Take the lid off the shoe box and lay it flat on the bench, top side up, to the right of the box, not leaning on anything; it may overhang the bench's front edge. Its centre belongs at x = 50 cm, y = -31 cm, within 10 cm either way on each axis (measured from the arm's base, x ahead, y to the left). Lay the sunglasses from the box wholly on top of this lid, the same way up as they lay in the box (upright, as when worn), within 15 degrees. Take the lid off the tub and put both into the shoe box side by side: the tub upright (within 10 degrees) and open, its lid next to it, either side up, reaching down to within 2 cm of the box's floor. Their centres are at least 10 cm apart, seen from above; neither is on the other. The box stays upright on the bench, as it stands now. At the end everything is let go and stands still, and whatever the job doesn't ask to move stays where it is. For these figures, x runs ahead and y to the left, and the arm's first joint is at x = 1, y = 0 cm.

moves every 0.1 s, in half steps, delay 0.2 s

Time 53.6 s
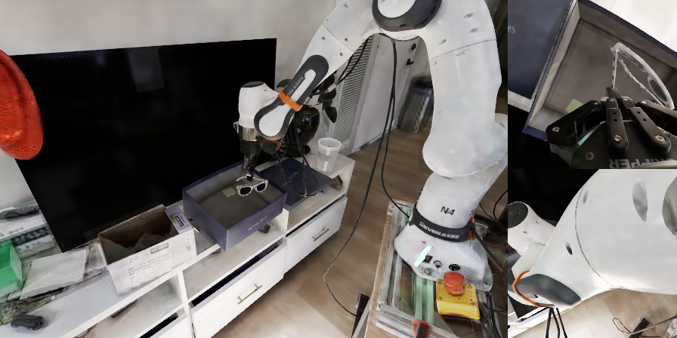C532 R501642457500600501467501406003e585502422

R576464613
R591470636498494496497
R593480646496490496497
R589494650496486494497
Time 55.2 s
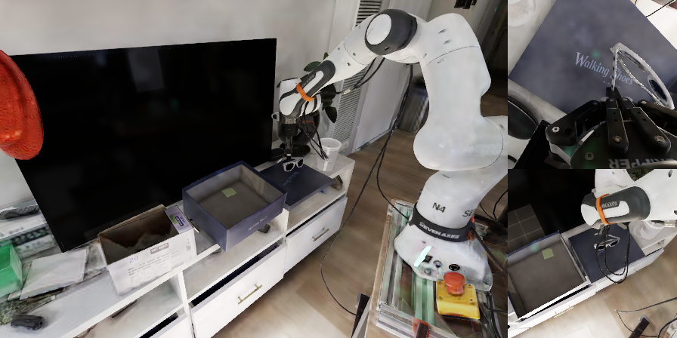C532 R545655515508599491482492402003e600519445

R493570532508498498497
R491558530508496496497
R491554528508496496497
R492546526510496496497
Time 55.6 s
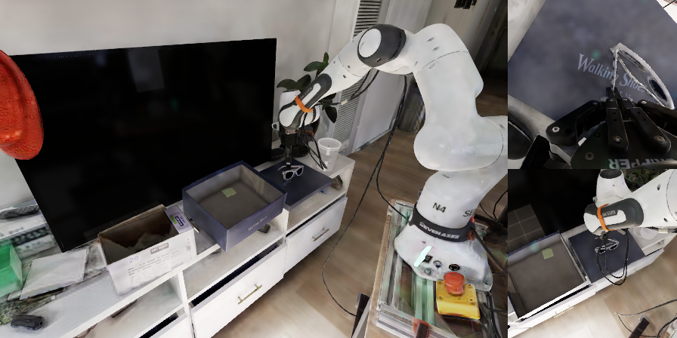C532 R546665516507599490482492402003e598526449

R494538526510498498497
R494532524508498498497
R496526524508498496497
R496524522508498496497
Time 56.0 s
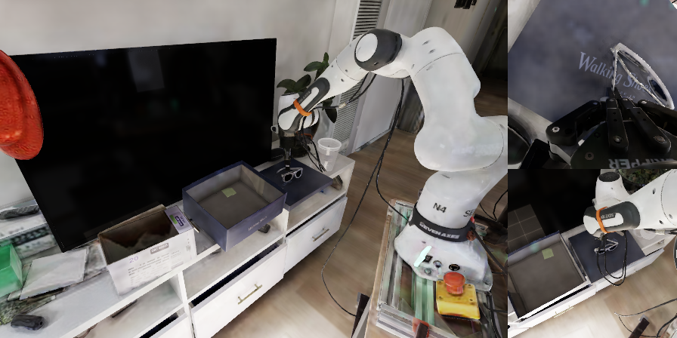C532 R545669517507599490483492402003e597529450

R496524522508498496497
R498526520508498496497
R498526520508498496497
R498526520508498496497
R498526520508498496497
R498526520508498496497
R496524516506498498497
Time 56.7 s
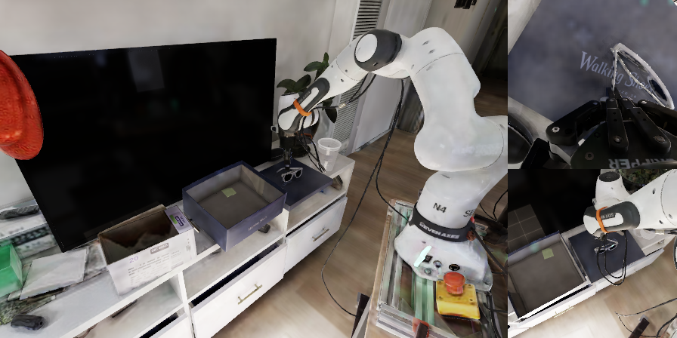C532 R545669517507599491483492402003e597529450

R494518510
R496510508
R498502506
R500500506
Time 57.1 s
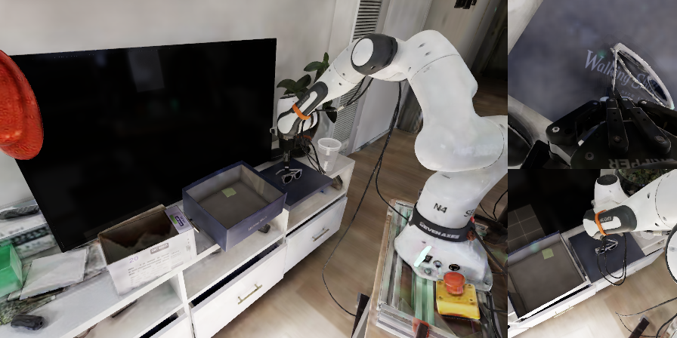C532 R545672519509599493485495401003e596531450

hold
hold
hold
R500500502502504498519
R500500502502504498519
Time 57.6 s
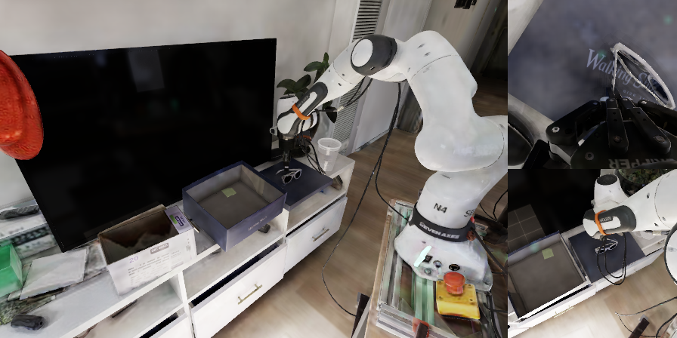C532 R545672519508599494485495401003e596532450

R500500500500502500517
R500500500500502500508
hold
hold
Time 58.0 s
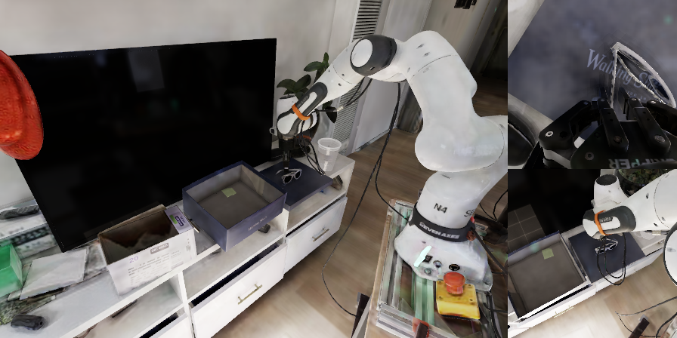C532 R545672519509599494484496401022e596532450

hold
hold
hold
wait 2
R500474500
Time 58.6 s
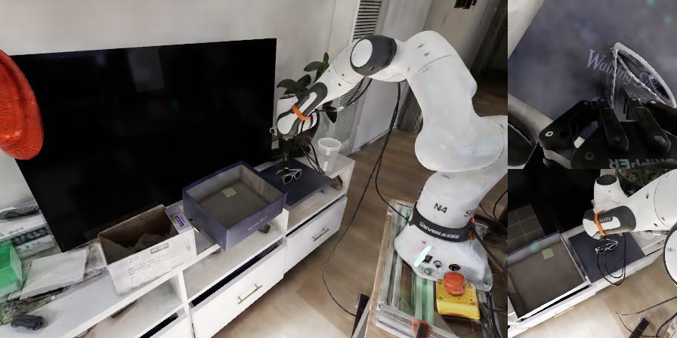C532 R545672520509599494483496402022e596532450

R500450500
R508416498
R518386494
R560366487498500502500
R598358480498500506500
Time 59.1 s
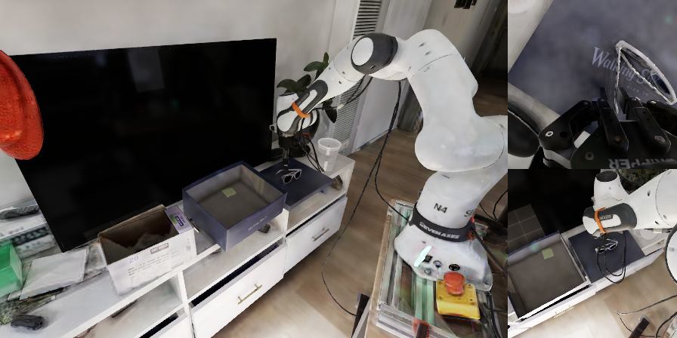C532 R544667522509600496483498401022e596529449

R636360476498498508506
R655366471498496510506
R658380475500496512507
R652392479502494512500
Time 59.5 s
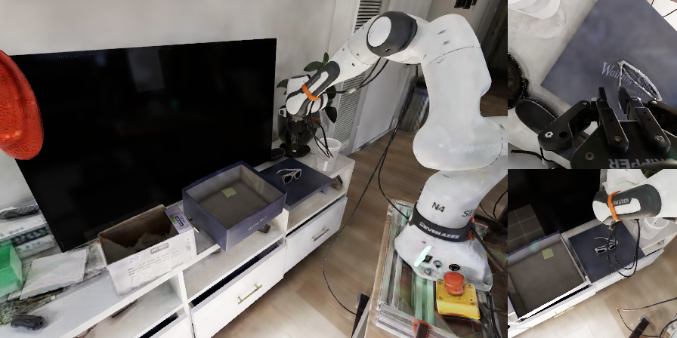C532 R556649526507600498481500402026e604517444

R640426493502494510500
R628456510500494508500
R604492524500494508500
R587518538498494508500
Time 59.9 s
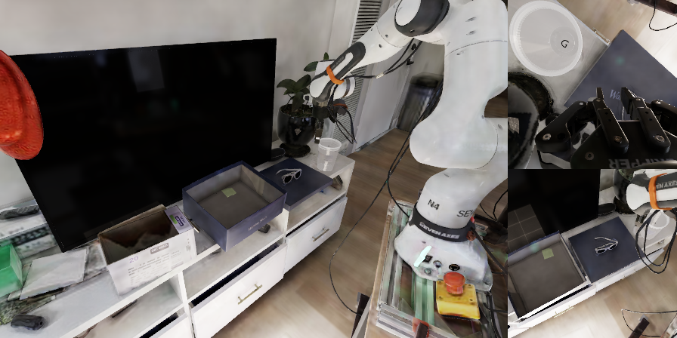C532 R580635530504600501481501402031e615505438

R563526537498494506500
R543528539498494506500
R519520528498494506500
R502512516498494506500
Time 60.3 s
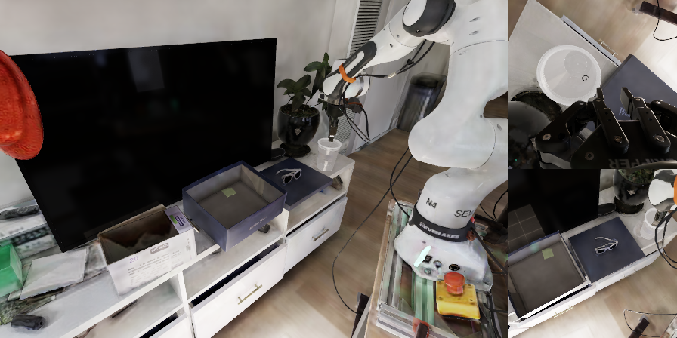C532 R595636535503600501481501402031e621505438

R494504506498496506500
R494500500498496506500
R494498498498496504500
R494498498498496504500
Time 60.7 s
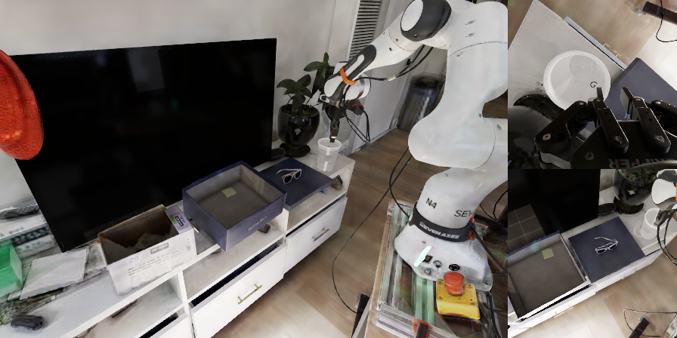C532 R597638538503600501482501402031e622508441

R494498496498496504500
R494498496498496504500
R494498496498496504500
R494498496498496504500
R494498496498496504500
R494498496498496504500
R496498496
R498498498
hold
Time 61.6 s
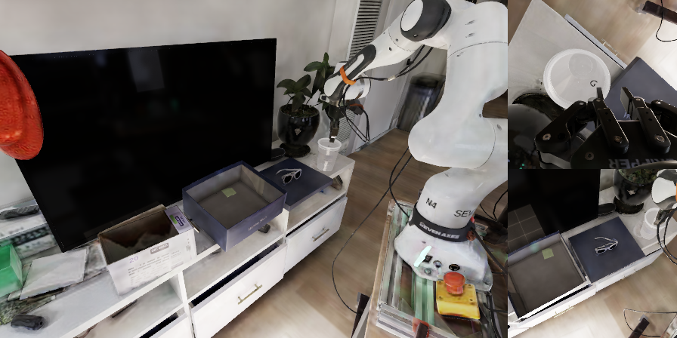C532 R597638538501600501483501401031e622508441

hold
hold
hold
hold
hold
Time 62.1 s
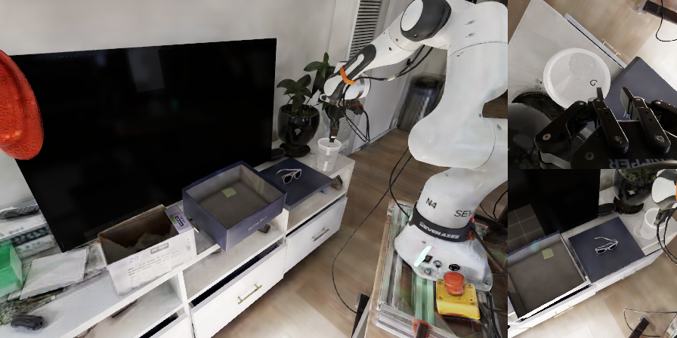C532 R597638538501600501483501401031e622508441

hold
hold
hold
hold
hold
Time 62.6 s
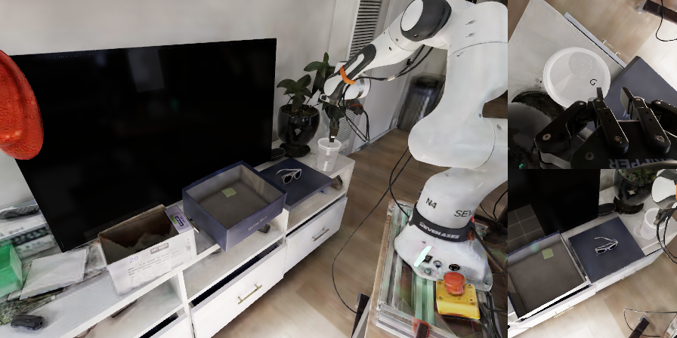C532 R597638538501600501484501401031e622508441

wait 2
R500506498
R502512498
R502514500
R502520500
R502522502
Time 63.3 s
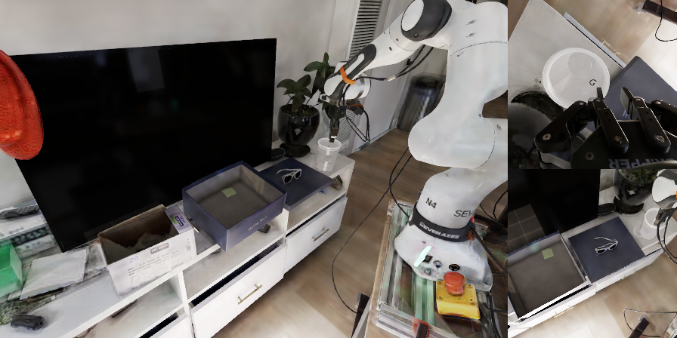C532 R597638538500600500483500401031e622508441

R504522504
R504522506
R504524510
R504522512
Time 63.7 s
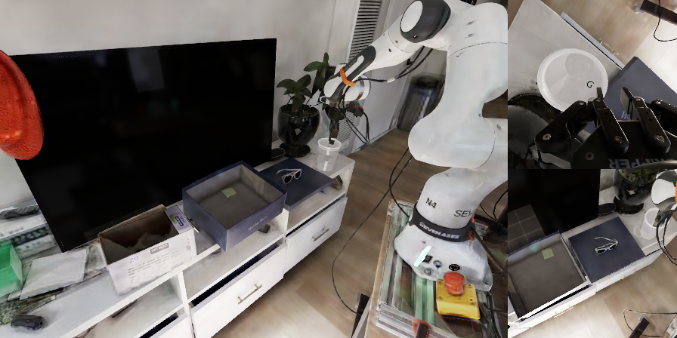C532 R597640537500600499483499401031e622509442

R504524514
R506524514
R506520514
R506522516
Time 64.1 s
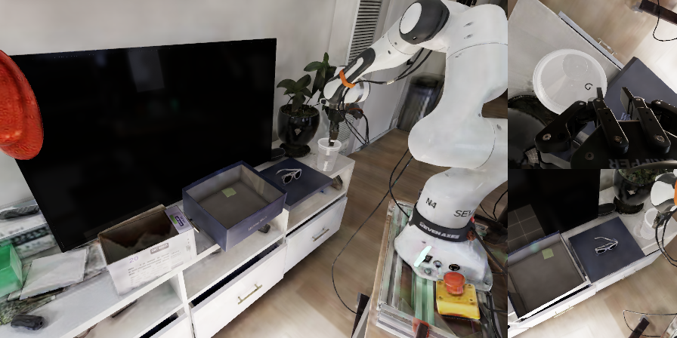C532 R597642536500600498483498401031e623510442

R506522516
R506524516
R506524516506498498500
R504524516506498498500
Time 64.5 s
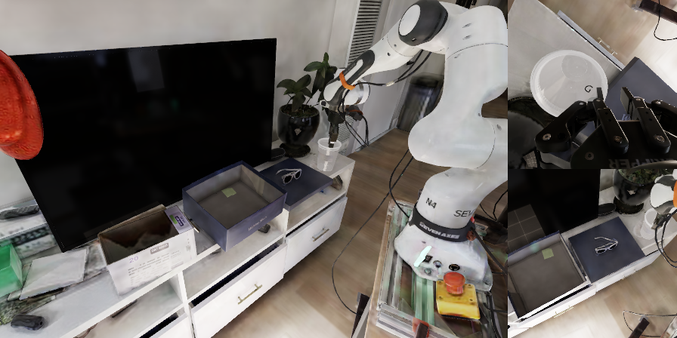C532 R597645536499600498483498402031e623511443

R504524516506498498500
R504524514506498496500
R506524514506498496500
R506524514506498496500
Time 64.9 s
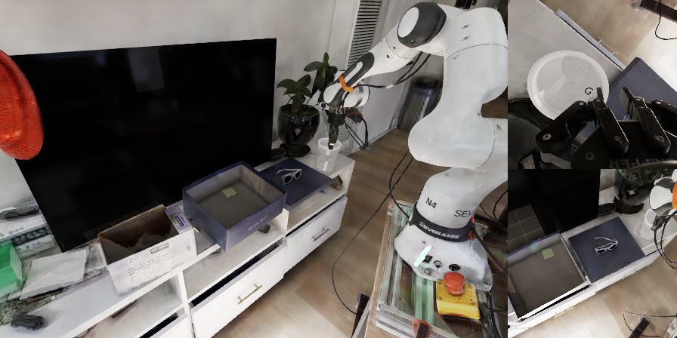C532 R597647536499600498483497402031e623513444

R506524516506498496500
R506524516506498496500
R500500500500500500500
hold
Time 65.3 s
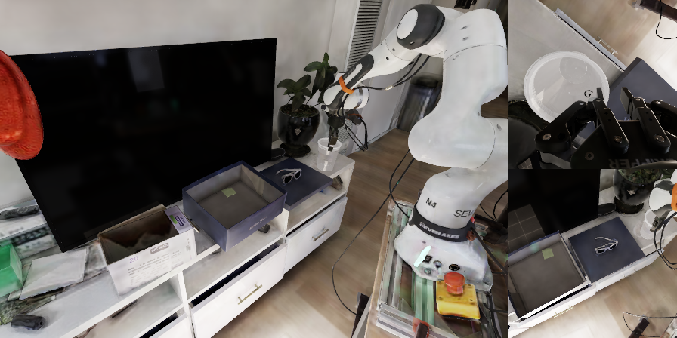C532 R597649536498600497483497402031e623514445

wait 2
R504498506502498498500
R508496512506498494500
R508496512506498494469
R508498510506498494469
R506498510506498494473
R506498510506498494482
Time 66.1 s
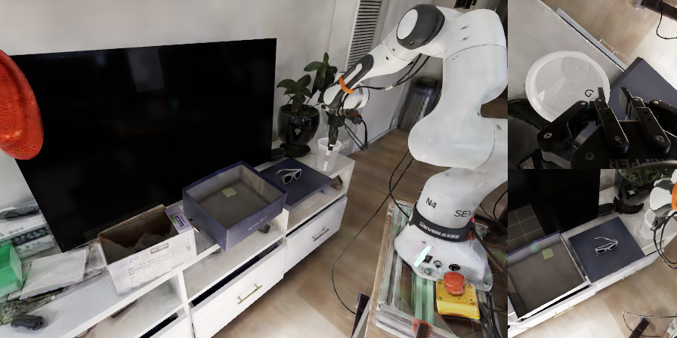C532 R597649537498600498483497402023e623514445

R506498510506498494491
R506498510506498494491
R506498508506498494491
R506498508504500496491
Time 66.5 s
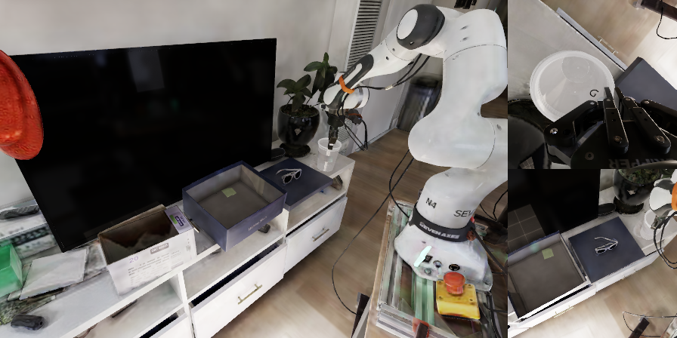C532 R597648537498600498483498401009e623514445

R504498504
R506498502
R504500502
R504482502
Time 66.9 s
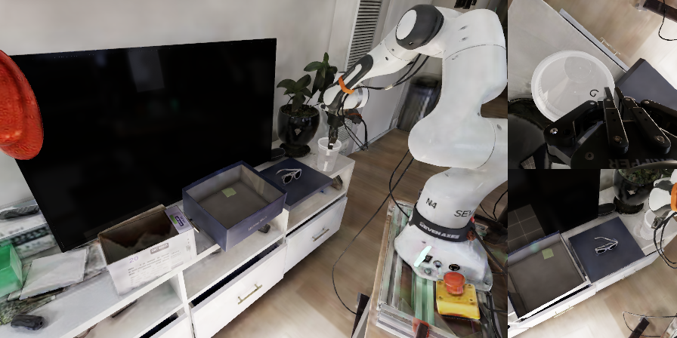C532 R597648537499600499484499401009e623514445

R504466502
R504442502
R504424498
R502426492
R500432486
R498456482
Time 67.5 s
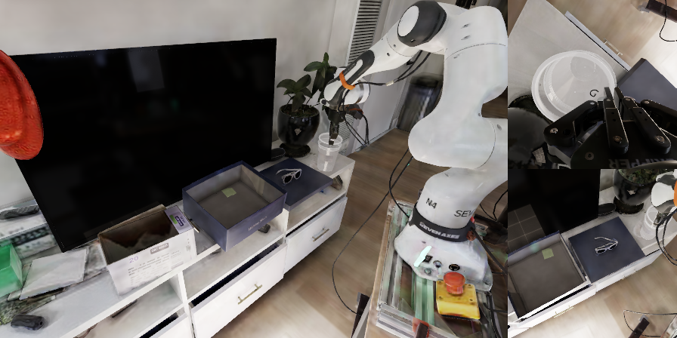C532 R598642540501600501484501401009e622511443

R498478480
R498492480
R498498478
R498498480
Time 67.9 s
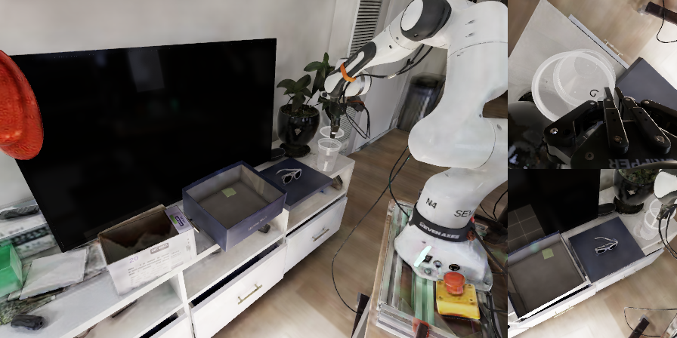C532 R598635540502600502484502401009e622508440

R498498480
R498498482
R498498482
R498496482
R498496482
R498496482
R498496482
R498496482
R498496484
R500496488
R500496492
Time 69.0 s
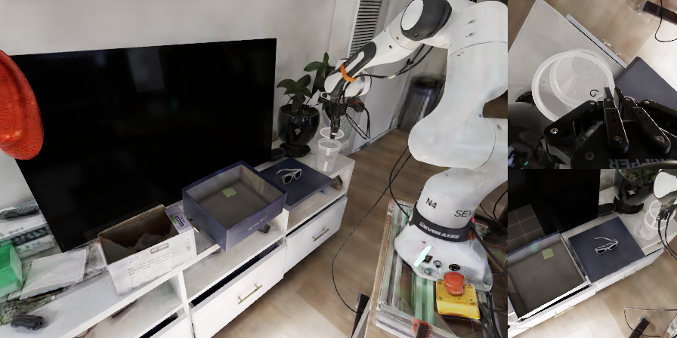C532 R598636539501600501483501401009e622508440

R502498496
hold
hold
hold
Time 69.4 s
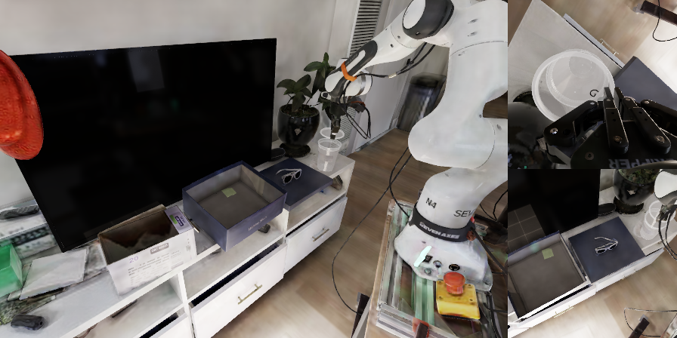C532 R597635537500600500483500401009e622507439

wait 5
R478500486
R457500469
R423500439502500500491
R396498416504502500491
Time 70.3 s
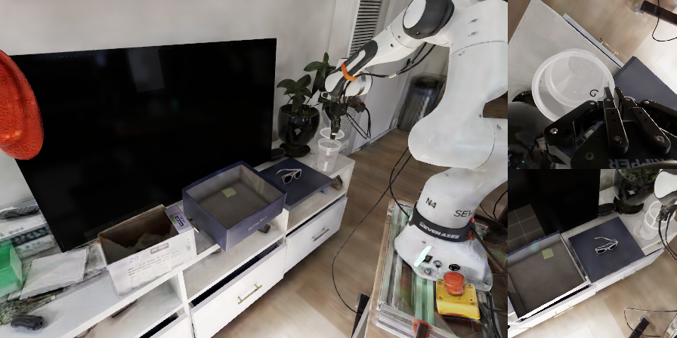C532 R596635537500600499484499401009e622506439

R376494398506504500491
R370492386508504500491
R370490382508504500491
R374490382508506502491
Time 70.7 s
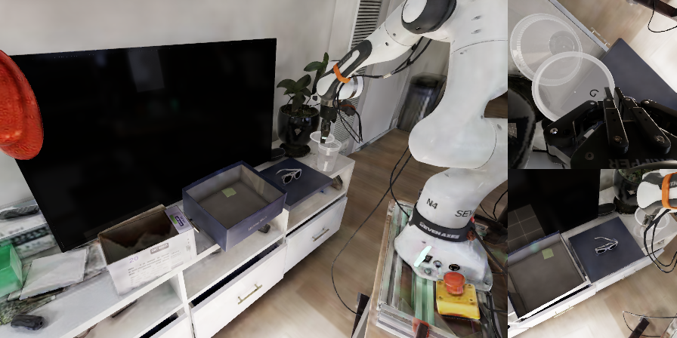C532 R581636525499600499486498401009e617503436

R378490384508506502491
R378490386508506502491
R378490388508506502491
R374490390508506502491
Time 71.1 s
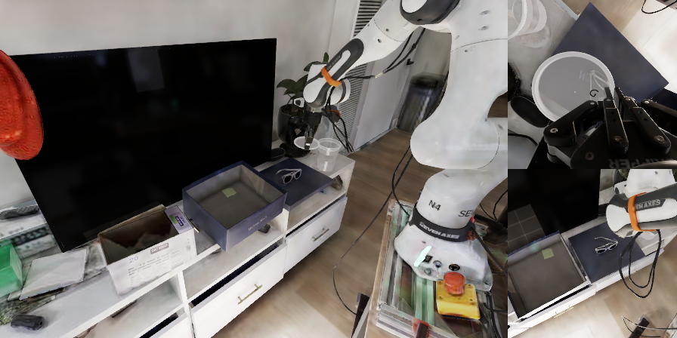C532 R560635508498600500486500401009e610497429

R372492392508506502491
R372492394510506502491
R372494396510506502491
R372494398510504502491
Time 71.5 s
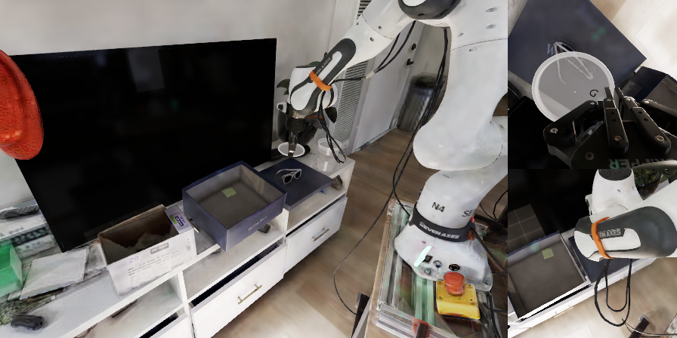C532 R540635490497600501486500401009e603494423

R370494400510504504491
R370494400510504504491
R368496402508504504491
R364498402508504504491
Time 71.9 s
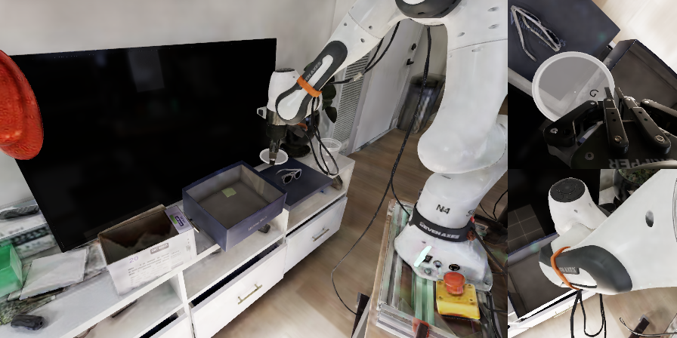C532 R520634472496600503485502401009e595494418

R375526420508504504491
R385558434508504504491
R423600469506504502491
R452632497504504502491
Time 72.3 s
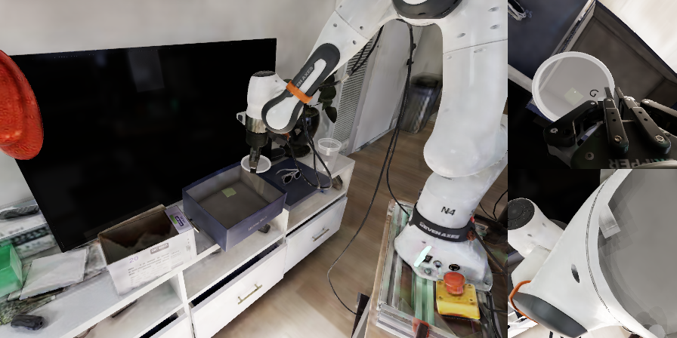C532 R504633456494600505485504401009e589494414

R474648518
R483652528
R485648528
R482644524
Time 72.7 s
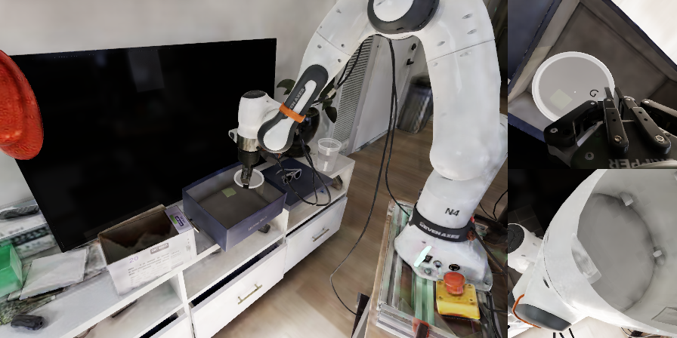C532 R498649451495600506485505401009e579503418

R480626518504502504491
R478612516504502504491
R478590514506502502491
R478572516506502502491
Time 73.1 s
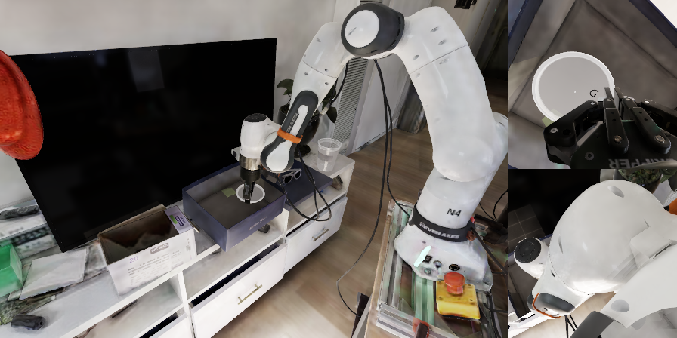C532 R499668453495600505484504401009e572514424

R478558514506500502491
R480550514506500502491
R482538512506500502491
R484530510506500502491
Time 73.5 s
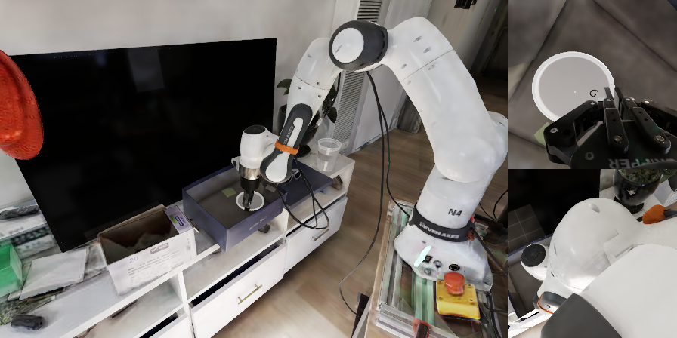C532 R499677453495600505484504401009e568522426

R484522508506500504491
R484516508506500504491
R486514508506500502491
R486514506506502502491
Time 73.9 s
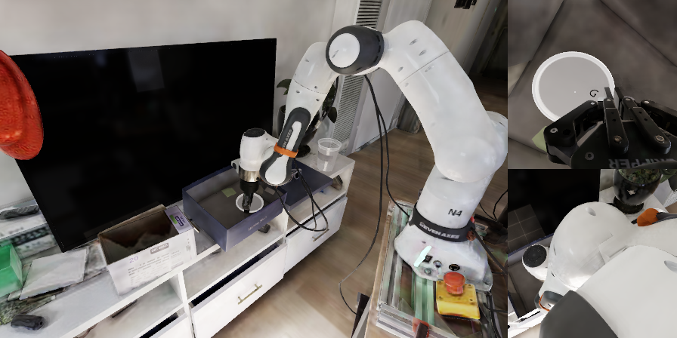C532 R499679454494600505484504401009e567524427

R488516506506502502491
R488516506506500502491
R488516506506500502491
R488514506
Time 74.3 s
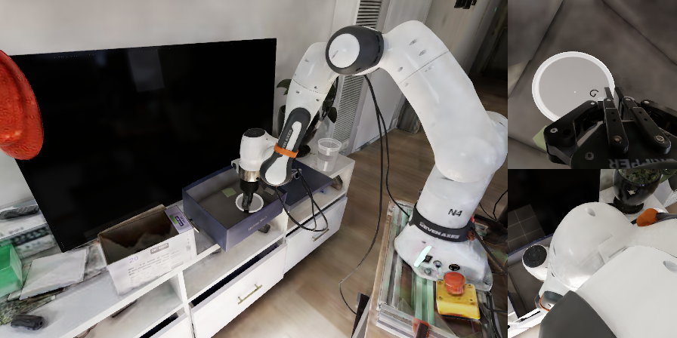C532 R499679454494600505483504401009e567524427

R488514506
R488514506
R488514506
R488514506
R488514504
R492512502
R494508502
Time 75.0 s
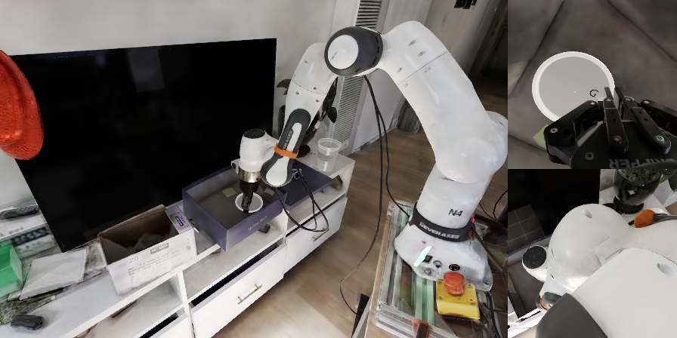C532 R498680455494600507484505402009e566524426

R498504502
hold
hold
hold
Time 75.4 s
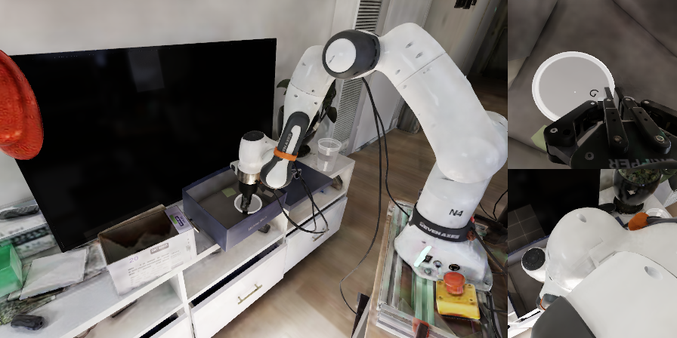C532 R497681454493600507483506402009e565526426

R498500502500500500514
R498500502500500500514
R498500502500500500513
R500500500500500500511
hold
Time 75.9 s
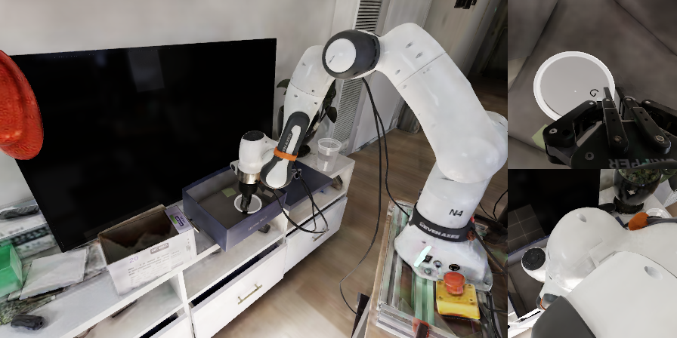C532 R497681455493599507483506402016e565526426

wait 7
R500478500
R500456500
R500412500
R504370498
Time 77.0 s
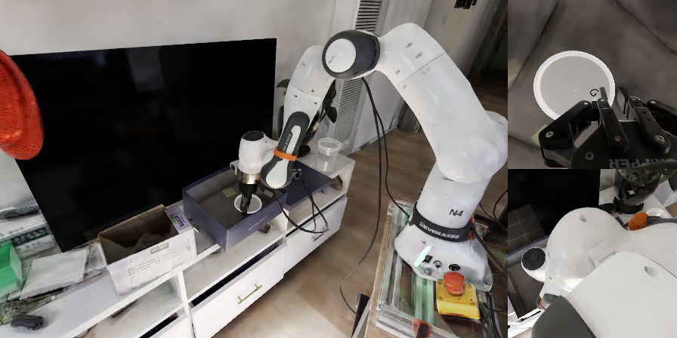C532 R497681455493599508483506402022e565525426

R514332494
R526310490498500494500
R548306497496498494500
R566310505496498492500
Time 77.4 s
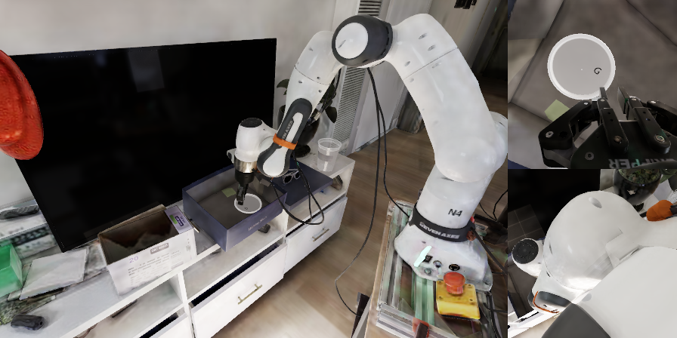C532 R492666457491599509482507402022e570517424

R607352534496496492500
R637394557498496490500
R659440575498496490500
R666468581496496492500
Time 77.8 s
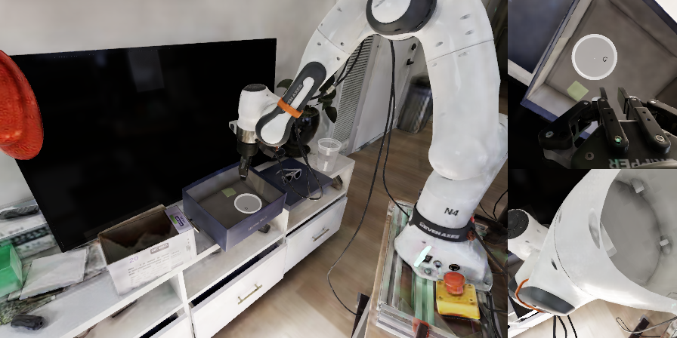C532 R497641462492599510481508402022e582501419

R661482579496496492500
R654484581496496494500
R648482581498494494505
R644480583498494496505
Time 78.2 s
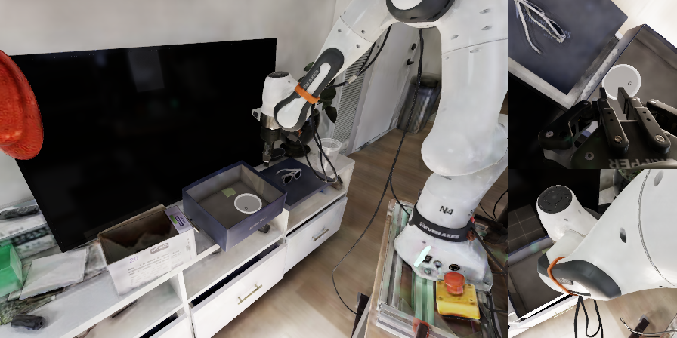C532 R517636476496599511481510402022e592495418

R644480585500494496505
R642480585
R640480585498496496500
R638480587
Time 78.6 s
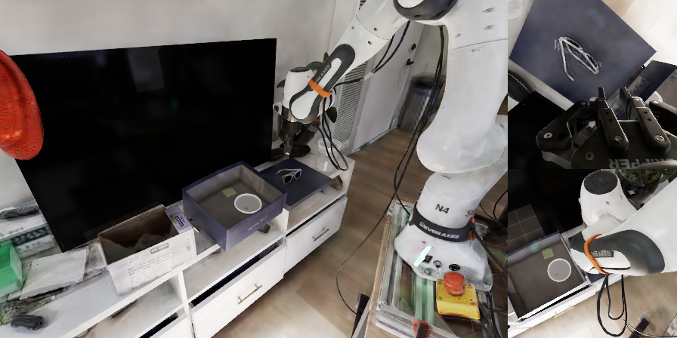C532 R541635494499599511482511402028e600494421

R634480592498496496500
R632482594
R626488592498496496500
R618496592496496498500
